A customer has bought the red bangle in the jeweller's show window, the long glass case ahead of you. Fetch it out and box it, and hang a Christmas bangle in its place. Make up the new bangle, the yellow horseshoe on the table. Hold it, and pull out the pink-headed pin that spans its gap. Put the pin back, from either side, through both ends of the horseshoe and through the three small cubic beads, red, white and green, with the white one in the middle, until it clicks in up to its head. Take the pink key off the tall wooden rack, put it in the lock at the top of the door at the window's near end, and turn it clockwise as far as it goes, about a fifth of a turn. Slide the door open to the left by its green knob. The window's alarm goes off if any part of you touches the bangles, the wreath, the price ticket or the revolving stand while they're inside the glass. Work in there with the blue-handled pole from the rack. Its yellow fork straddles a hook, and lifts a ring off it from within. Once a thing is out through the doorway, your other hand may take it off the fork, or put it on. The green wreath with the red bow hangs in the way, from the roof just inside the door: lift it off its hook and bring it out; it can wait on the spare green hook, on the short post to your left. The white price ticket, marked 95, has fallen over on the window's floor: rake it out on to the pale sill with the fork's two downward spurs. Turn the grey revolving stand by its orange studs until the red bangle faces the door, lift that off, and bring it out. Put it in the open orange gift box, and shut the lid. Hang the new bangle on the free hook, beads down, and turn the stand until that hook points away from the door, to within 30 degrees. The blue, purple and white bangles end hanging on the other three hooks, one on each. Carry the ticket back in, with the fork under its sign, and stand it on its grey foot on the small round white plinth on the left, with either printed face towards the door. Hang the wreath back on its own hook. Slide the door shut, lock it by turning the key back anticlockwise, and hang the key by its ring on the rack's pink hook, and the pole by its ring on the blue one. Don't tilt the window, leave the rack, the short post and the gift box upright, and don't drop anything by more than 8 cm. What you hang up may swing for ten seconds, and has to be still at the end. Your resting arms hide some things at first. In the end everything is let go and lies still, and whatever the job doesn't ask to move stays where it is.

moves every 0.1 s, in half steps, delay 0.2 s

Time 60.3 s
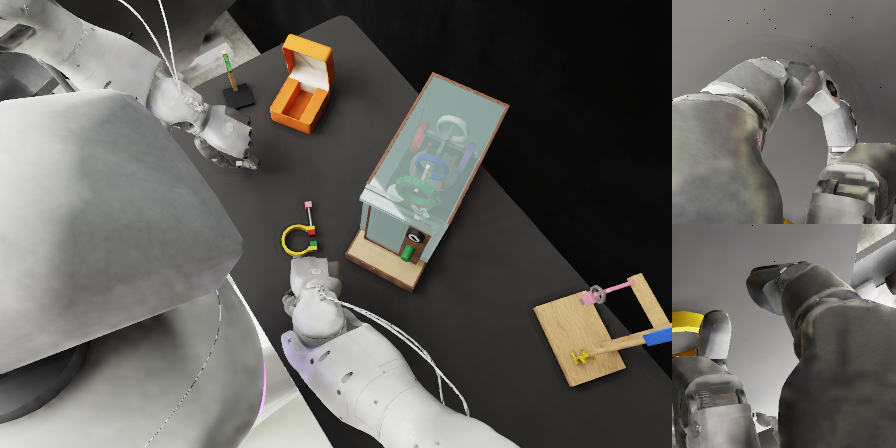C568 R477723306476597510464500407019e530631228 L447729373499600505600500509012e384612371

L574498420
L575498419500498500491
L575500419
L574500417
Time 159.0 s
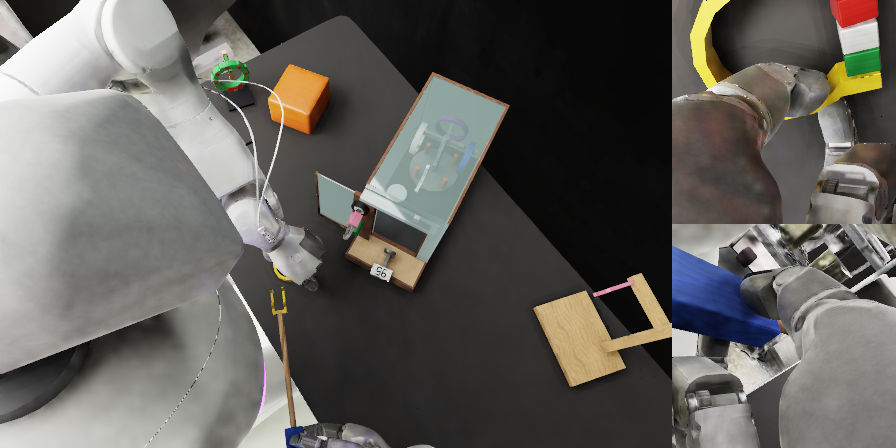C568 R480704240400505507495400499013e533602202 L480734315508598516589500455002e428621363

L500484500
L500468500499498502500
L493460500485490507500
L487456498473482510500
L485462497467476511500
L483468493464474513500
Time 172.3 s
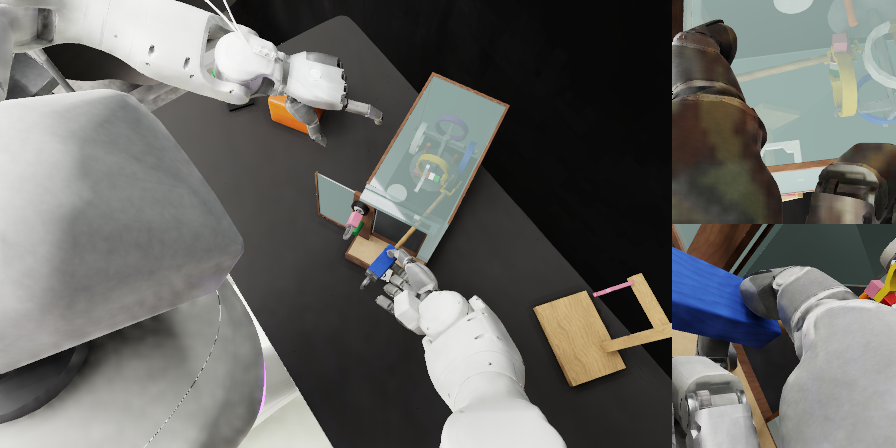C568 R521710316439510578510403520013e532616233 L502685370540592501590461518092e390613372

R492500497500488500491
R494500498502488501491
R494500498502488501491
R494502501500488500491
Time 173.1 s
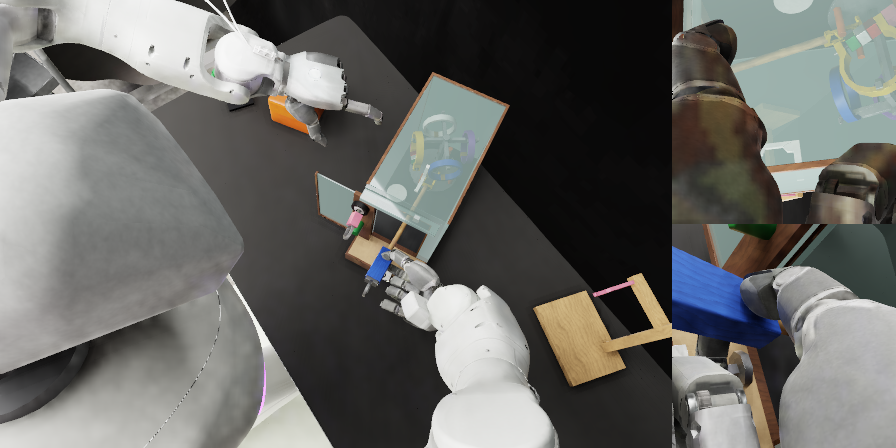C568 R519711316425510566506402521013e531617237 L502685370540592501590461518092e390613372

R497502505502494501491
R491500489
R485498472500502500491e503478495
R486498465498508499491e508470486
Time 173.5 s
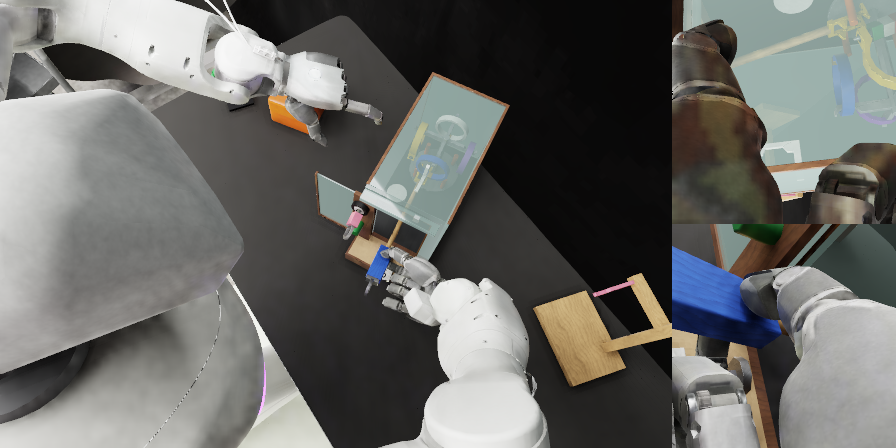C568 R518711316421509561505402521013e531618238 L502685370540592501590461518092e390613372

R485498462500510500491
R493498478500520500491
R501496496499530502491
R505496506499528502491
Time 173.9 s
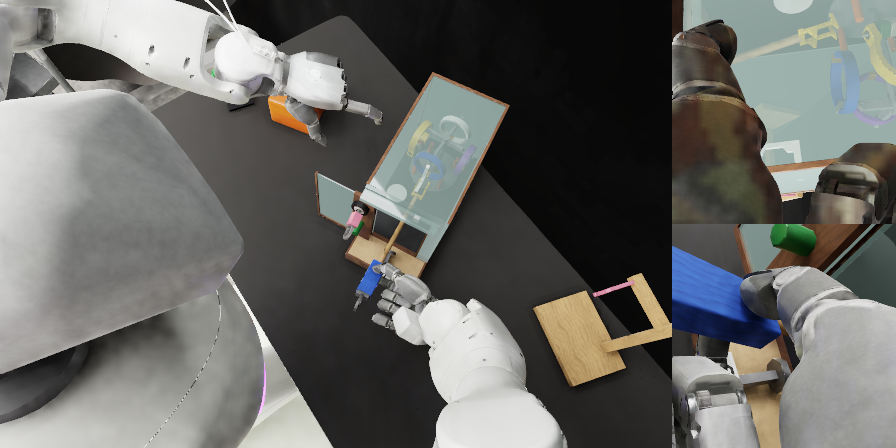C568 R515711309426509566507403521013e532614234 L502685370540592501590461518092e390613372

R511496513500526500491
R521496525500514500491
R529500535
R521500529
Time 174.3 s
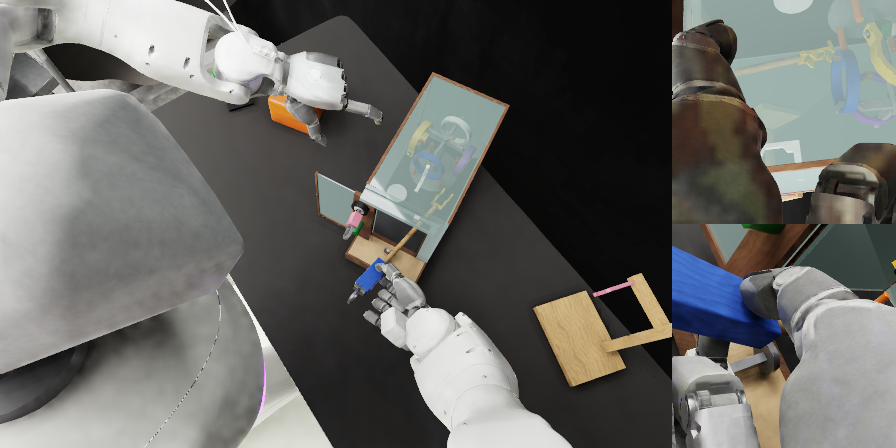C568 R517710311440510579511403520013e533613231 L502685370540592501590461518092e390613372

R513500519
R504500508500496500491
R496498499500494500491
R493500495500490500491
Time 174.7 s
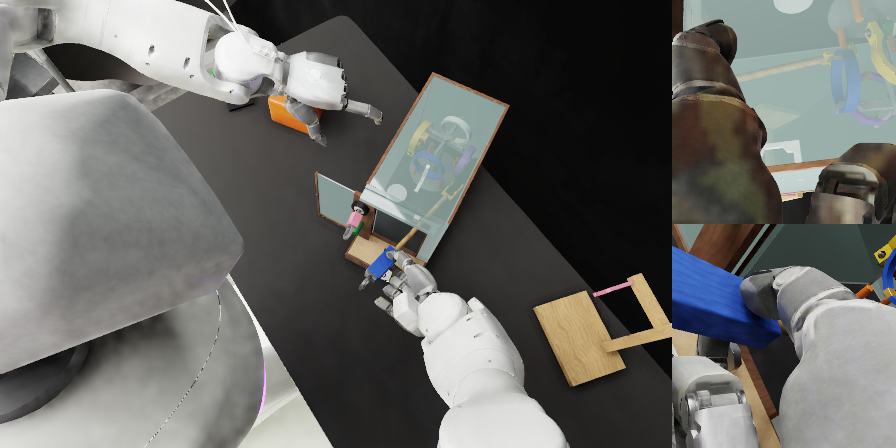C568 R521710316440510579511403520013e532614234 L502685370540592501590461518092e390613372

R493500495500488500491
R495500497500488500491
R495500497502488501491
R494500498502488501491
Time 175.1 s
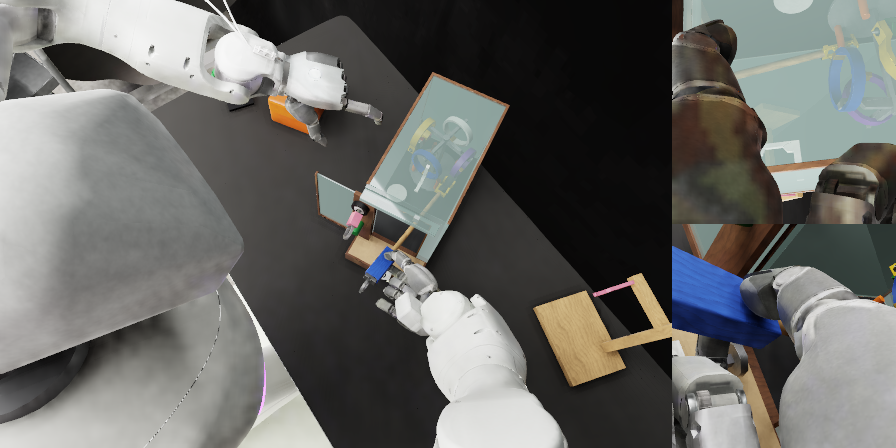C568 R520710315434510575509403521013e532614235 L502685370540592501590461518092e390613372

R494502501500488500491
R495502504501488498491
R497502505501488498491
R497502505500490500491
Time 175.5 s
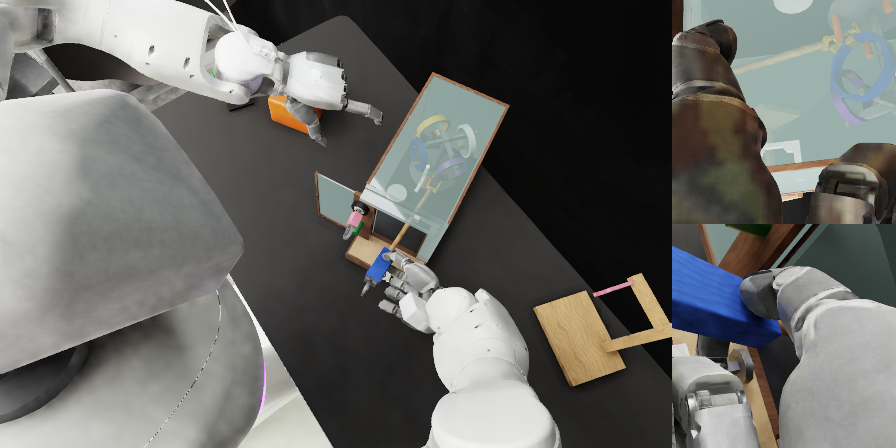C568 R519710315428510568507403521013e531616237 L502685370540592501590461518092e390613372

R495502507502490501491
R497502505502492501491
R498500503500494500491
R493500490
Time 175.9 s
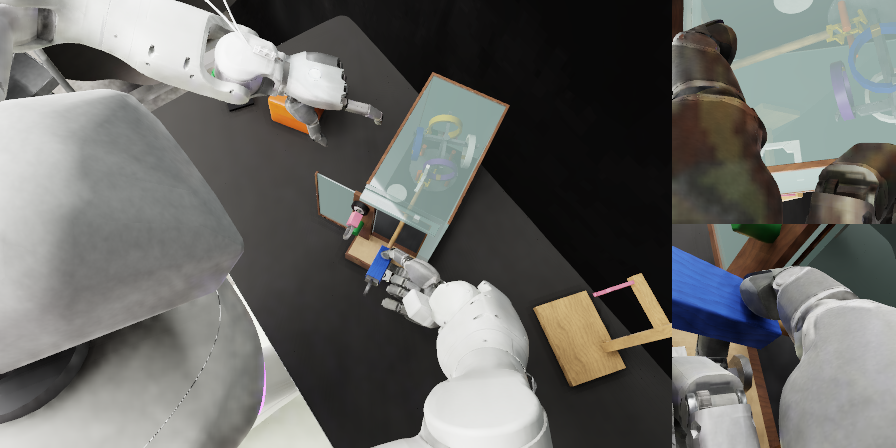C568 R519711316423509563506402521013e530617240 L502685370540592501590461518092e390613372

R486498475500502500491
R485496460e509472484
R485492452e508468479
R490480456496502502491
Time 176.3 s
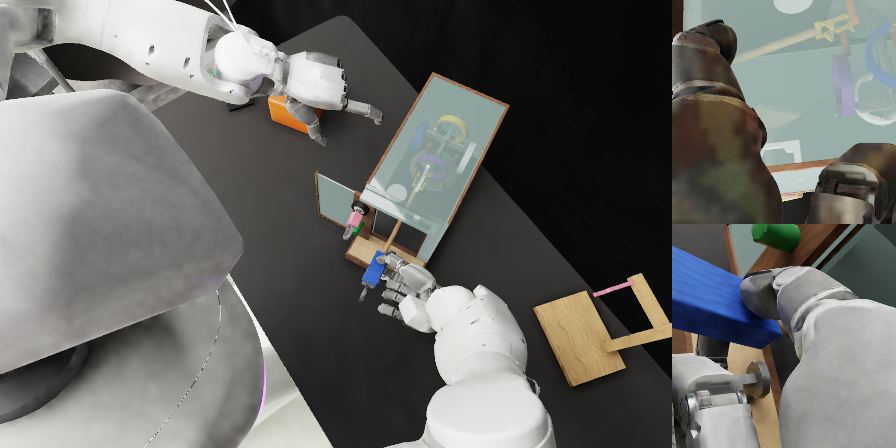C568 R516711312422509562505402521013e531615238 L502685370540592501590461518092e390613372

R497472456495502504491
R499476467
R499482477497500500491
R500490490
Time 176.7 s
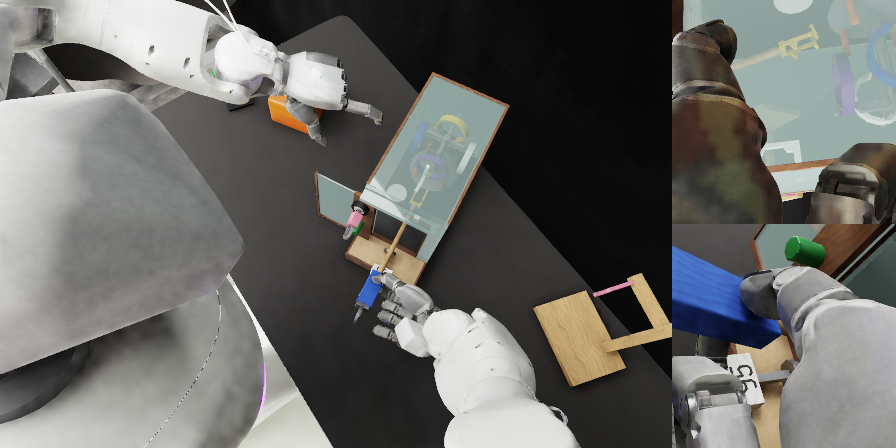C568 R514707303422510562507403524013e533609233 L502685370540592501590461518092e390613372

hold
hold
hold
hold
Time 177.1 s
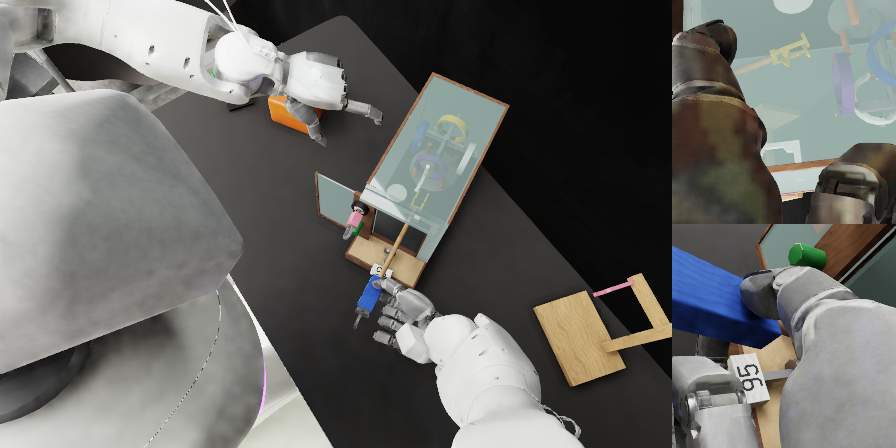C568 R514705301422510562507403525013e533606231 L502685370540592501590461518092e390613372

hold
hold
hold
hold
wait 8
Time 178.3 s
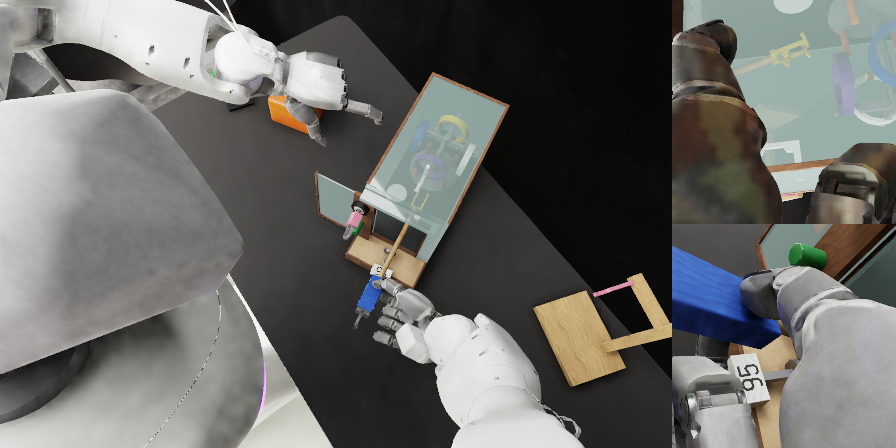C568 R514705301422510562507403525013e533606231 L502685370540592501590461518093e390613372

hold
hold
hold
hold
hold
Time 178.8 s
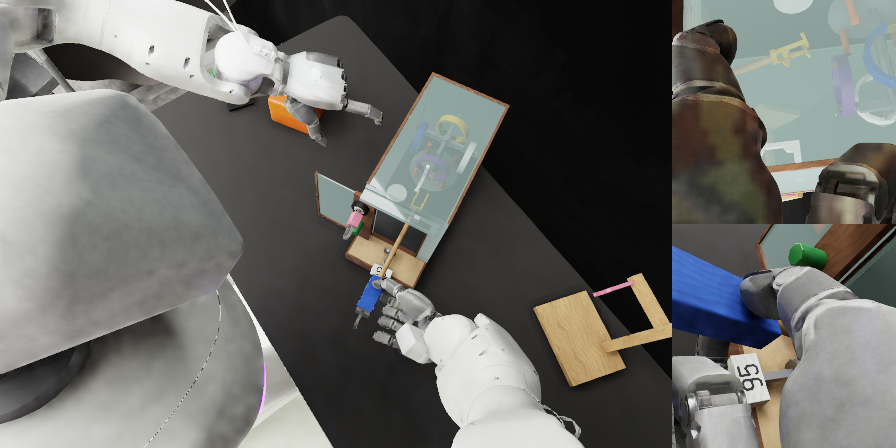C568 R514705301422510562507403525013e533606231 L502685370540592501590461518093e390613372

hold
hold
hold
hold
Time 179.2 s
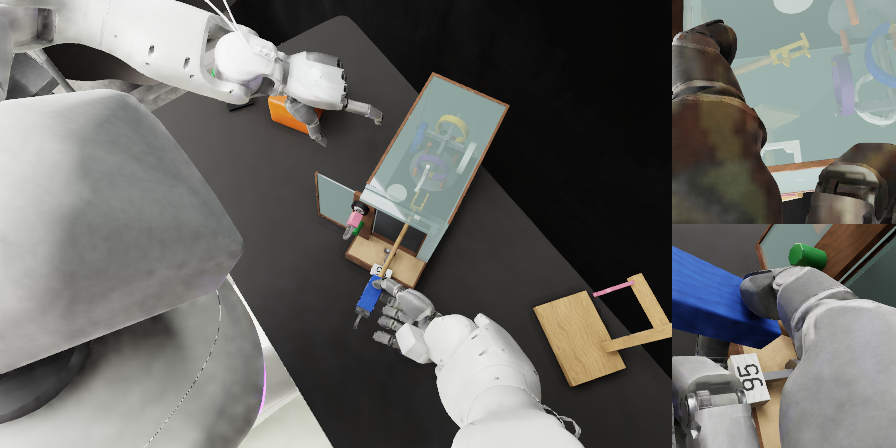C568 R514705301422510562507403525013e533606231 L502685370540592501590461518093e390613372

hold
hold
hold
hold
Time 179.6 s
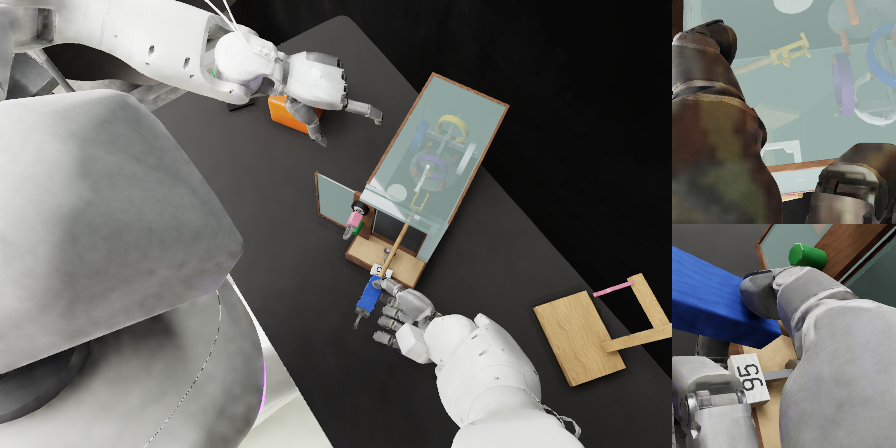C568 R514705301422510562507403525013e533606231 L502685370540592501590461518093e390613372

hold
hold
hold
hold
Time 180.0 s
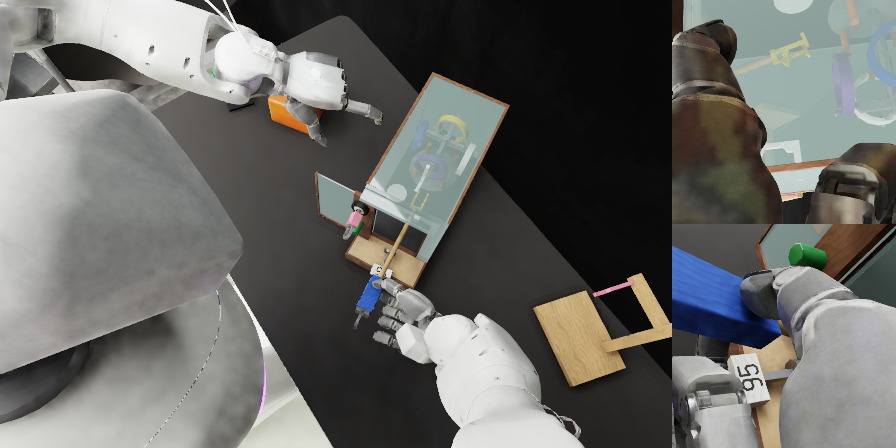C568 R514705301422510562507403525013e533606231 L502685370540592501590461518093e390613372

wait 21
R491498479502496501491
R481494457
R474486437499496502491
R468480421497494500491
R466476417496496502491
R466474417493498503491
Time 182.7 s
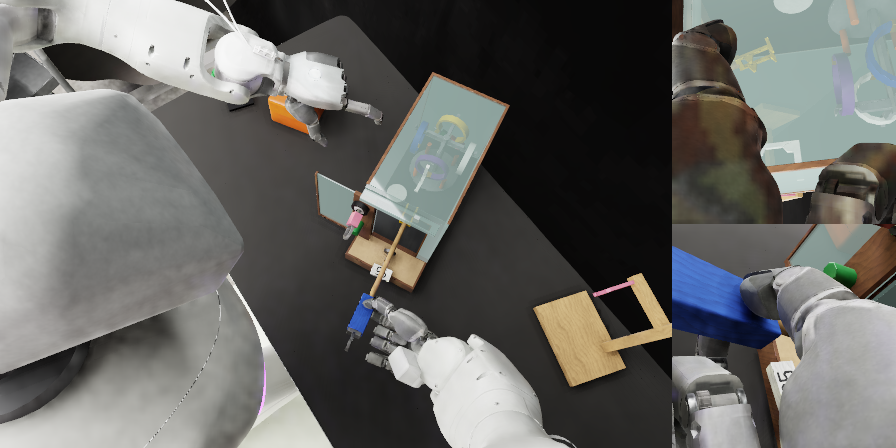C568 R510704292420509559507403525013e534603225 L502685370540592501590461518093e390613372

R468474418490498503491
R466476420491498506491e489472429
R466480420487498508491e488476435
R470484422483500507491
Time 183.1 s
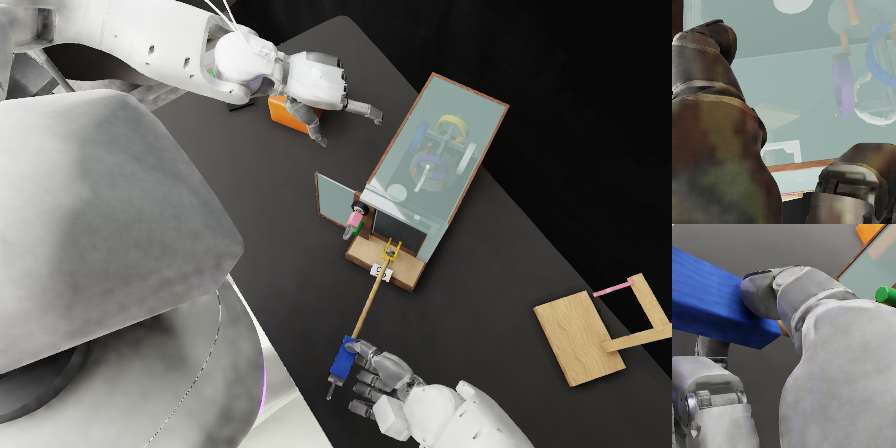C568 R501698271418511556509406532013e533594212 L502685370540592501590461518093e390613372

R480506449485500504491
R490524473489500505491
R494528488492500504491
R497524500e510514531
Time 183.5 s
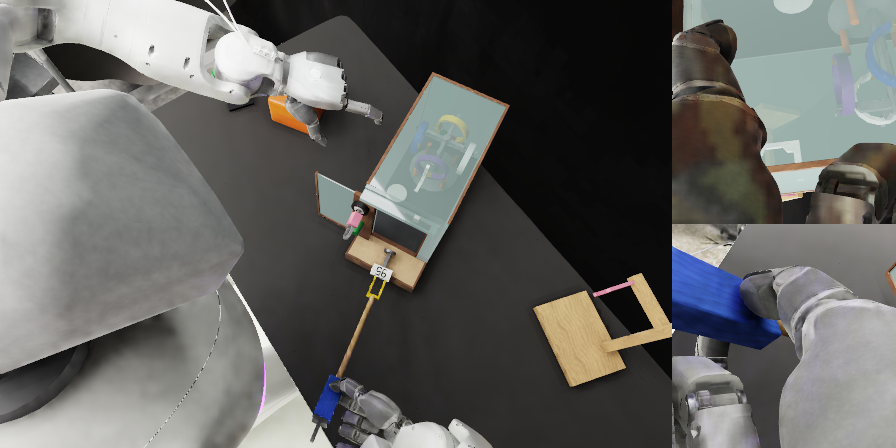C568 R496697258417513555513410541013e531591203 L502685370540592501590461518093e390613372

R499514502e505506523
hold
hold
hold
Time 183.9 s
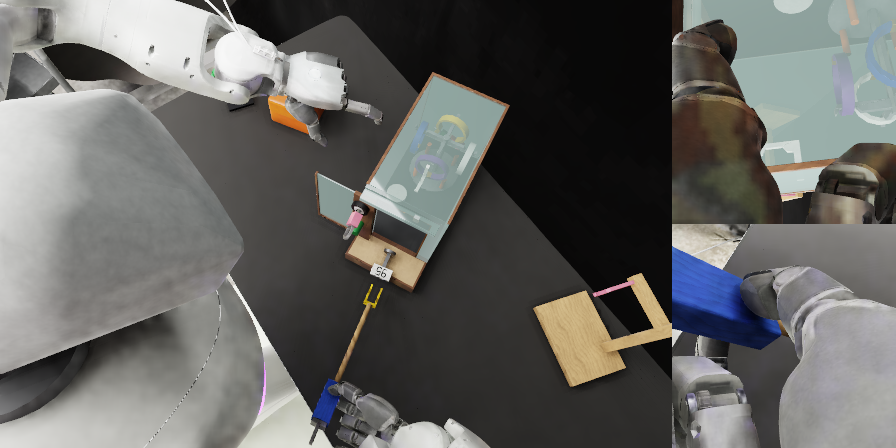C568 R495701257417514554515411544013e532594208 L502685370540592501590461518093e390613372

hold
R499506504499500502491
R500510510
R500514514500502503491
R500516520
R503510520
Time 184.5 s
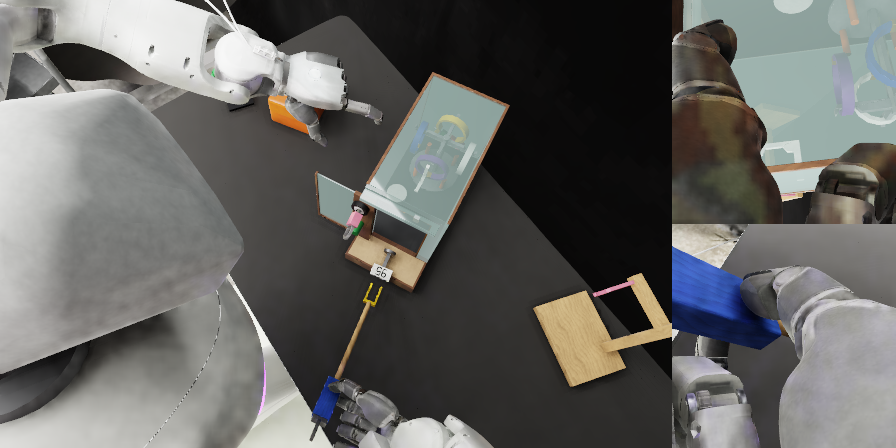C568 R495703258417513555516412544013e533595209 L502685370540592501590461518093e390613372

R506504519
R505494513
R503486507
R503480507503502500491
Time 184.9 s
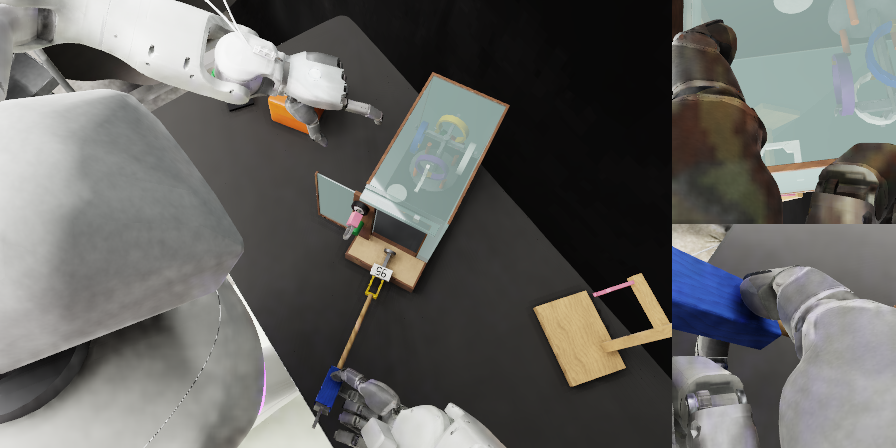C568 R496705262418512555516412544013e533598212 L502685370540592501590461518093e390613372

R502478504506502499491e494478501
R504480508508500496491e497480505
R507482515508500496491
R510488517508500496491
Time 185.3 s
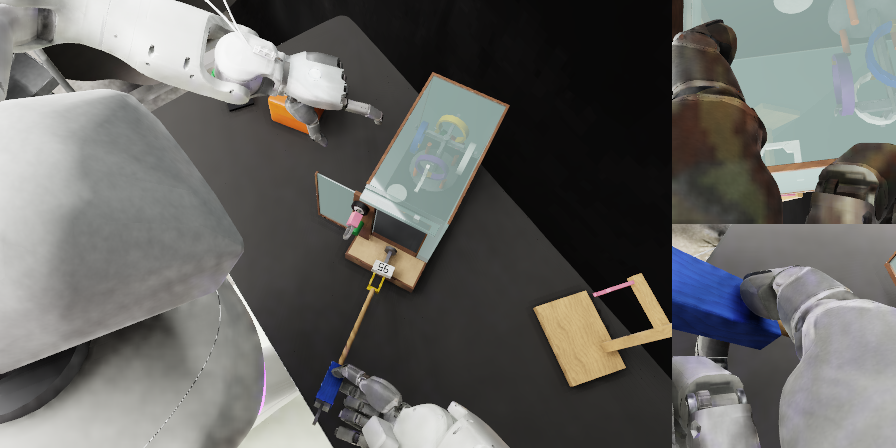C568 R496700264418511556516410541013e533594212 L502685370540592501590461518093e390613372

R509492519508500496491
R509496521507500497491
R509500521507500497491
R507504517
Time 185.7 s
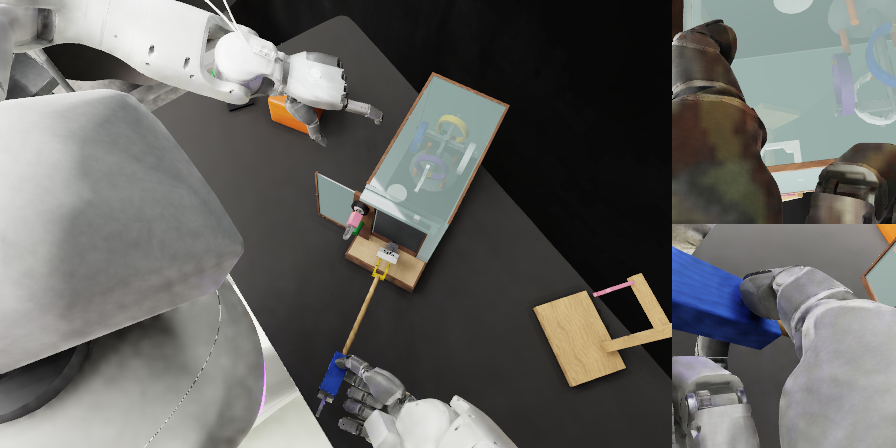C568 R498698267418510557513408536013e532593212 L502685370540592501590461518093e390613372

R507506515504500498491
R505504511
R503502507
R498508499504500498491
